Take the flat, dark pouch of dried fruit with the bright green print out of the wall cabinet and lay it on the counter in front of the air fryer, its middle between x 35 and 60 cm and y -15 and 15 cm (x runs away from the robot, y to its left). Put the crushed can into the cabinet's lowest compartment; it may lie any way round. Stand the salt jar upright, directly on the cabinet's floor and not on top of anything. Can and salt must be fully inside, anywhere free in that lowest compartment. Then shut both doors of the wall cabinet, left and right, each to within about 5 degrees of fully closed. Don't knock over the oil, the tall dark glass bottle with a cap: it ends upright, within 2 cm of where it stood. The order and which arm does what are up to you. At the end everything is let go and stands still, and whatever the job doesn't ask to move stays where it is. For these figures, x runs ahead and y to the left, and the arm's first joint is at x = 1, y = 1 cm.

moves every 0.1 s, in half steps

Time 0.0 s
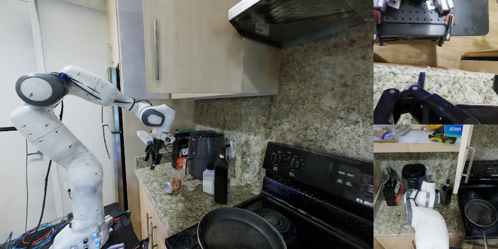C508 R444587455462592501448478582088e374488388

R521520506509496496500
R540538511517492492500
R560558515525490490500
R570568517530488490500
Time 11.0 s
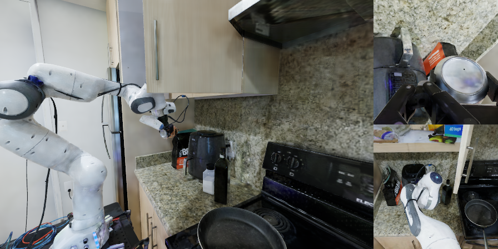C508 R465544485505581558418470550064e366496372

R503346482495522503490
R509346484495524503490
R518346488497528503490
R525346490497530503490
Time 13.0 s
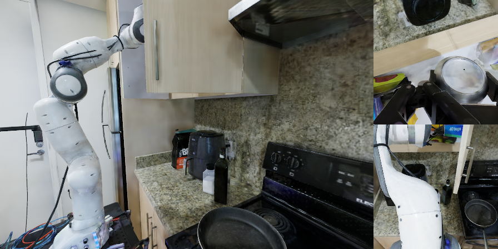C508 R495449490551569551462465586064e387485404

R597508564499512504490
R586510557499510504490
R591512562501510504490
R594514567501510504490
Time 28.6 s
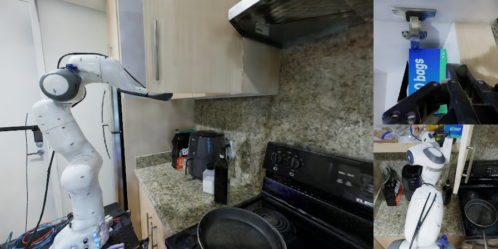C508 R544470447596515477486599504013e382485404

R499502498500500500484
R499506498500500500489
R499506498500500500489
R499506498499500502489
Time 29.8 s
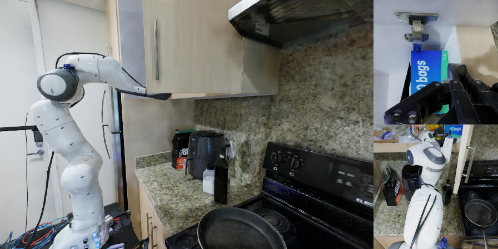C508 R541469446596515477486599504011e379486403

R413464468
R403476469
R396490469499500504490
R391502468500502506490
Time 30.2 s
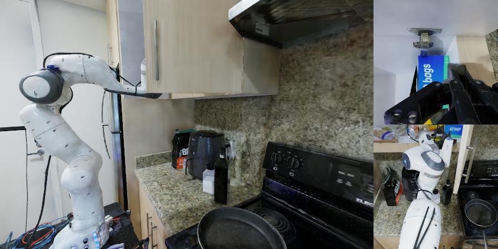C508 R530466442596514478486599504011e369488399

R412504474500502506490
R419522478498502506490
R427542480498500508490
R426560482497500510490
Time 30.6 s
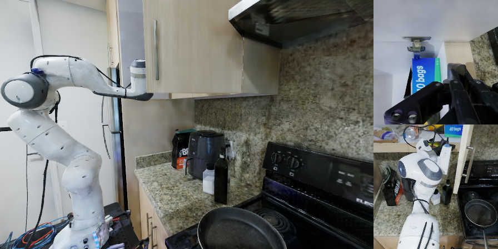C508 R519471440596516478484599504011e360492395

R440544484498500508490
R451550489498500508490
R462560494498498508490
R469576498497498510490
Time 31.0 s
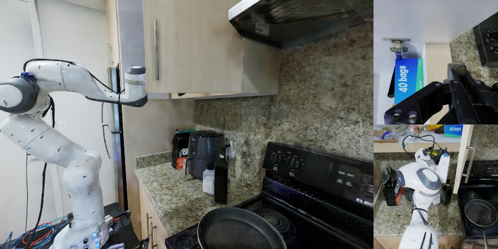C508 R514481439596520479480598502011e354495392

R475556499498498508490
R479556502499496504490
R478556504499496504490
R477566508499494502490
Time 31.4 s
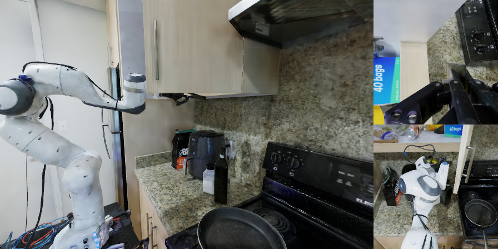C508 R512494439595525479475597500011e351497390

R481546507
R481548507500496500490
R481552507500496500490
R481562509499494502490
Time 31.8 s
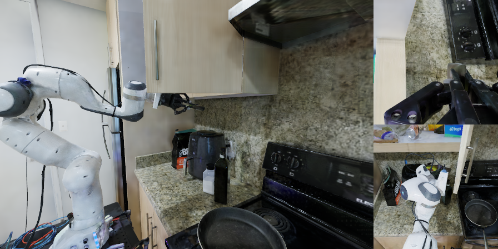C508 R510506439594528481471596499011e349498390

R483542510
R483544510498496499490
R483546510499496498490
R482558512498494499490
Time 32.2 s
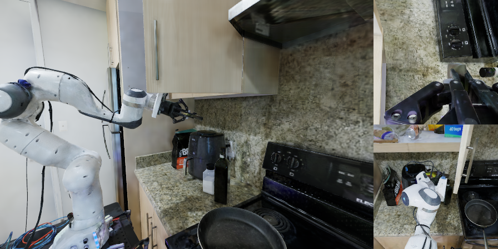C508 R508518440593531482468595498011e348499389

R485540510
R485542508499496498490
R485544508499496498490
R485556508498496499490
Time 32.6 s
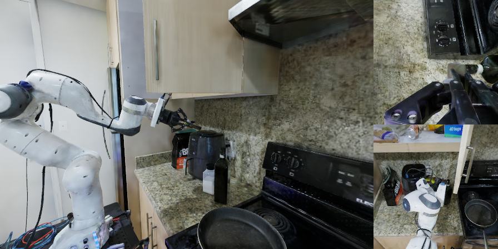C508 R506530441593534484465594496011e348499389

R488538507
R490540508499496498490
R492542508499496498490
R492554508499496498490
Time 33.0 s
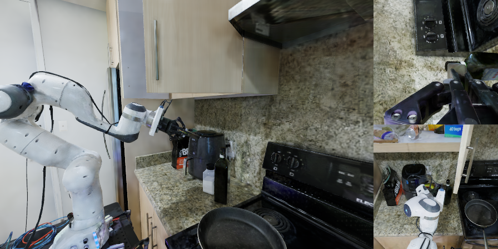C508 R503542442592536486463593494011e347499389

R494538507
R498542508498496499490
R499548510
R499558512498496501490
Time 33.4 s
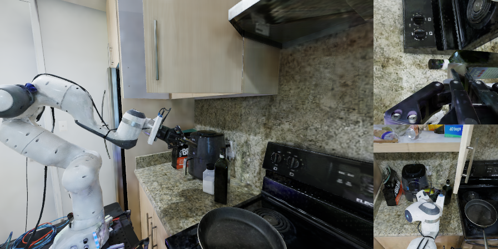C508 R501553442592538487461592493010e348499391

R503542513
R503544513498496499490
R505548514498496499490
R502560515498494501490
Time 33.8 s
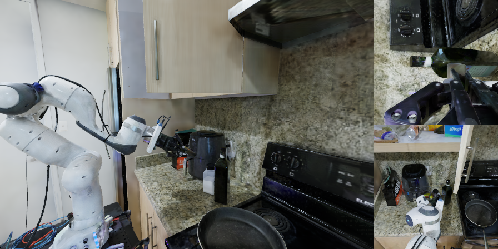C508 R499564443591541488458590491010e351496393

R505542514
R506544516498496499490
R508548517498496499490
R505560518498494499490
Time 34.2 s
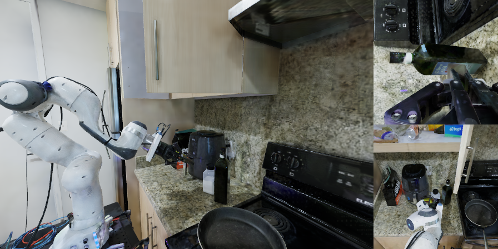C508 R497576443589544489455589489010e355494395

R510544517
R510546517498496499490
R511548520496496499490
R511558522
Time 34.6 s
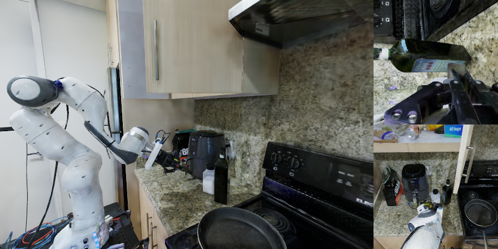C508 R495588443588547491452587487010e362490398

R515540521497498495490
R513544527497496495490
R515550529497494495490
R513560528497494497490
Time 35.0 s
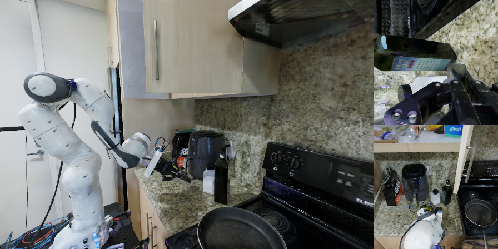C508 R493599443586550491449585485010e371487401

R515544527499494496490
R519548530499494496490
R523552531500494494490
R524558534500494494490
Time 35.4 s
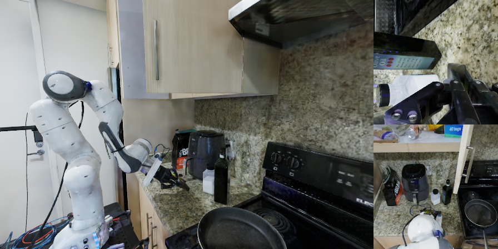C508 R491611443585552491447583483010e382485405

R530564535500494494490
R535560539500494494490
R539550540500494494490
R541534540502494492490
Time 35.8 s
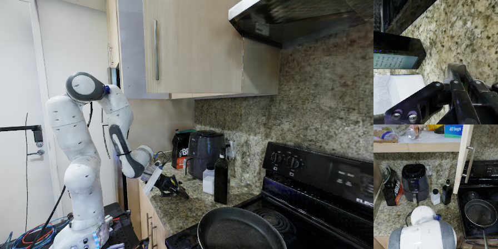C508 R491622443584554491445582482010e395485410

R541524538503496490490
R541516538503496490490
R539510538503496488490
R537504537503494488490
